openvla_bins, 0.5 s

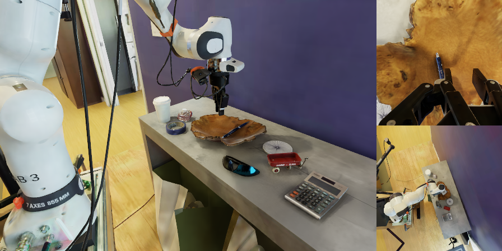R 129 -60 929, 8 88 46, -21 -44 87, 34. Camera 501, -9 -89 -45

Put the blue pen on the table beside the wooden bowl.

154 129 121 126 112 120 99
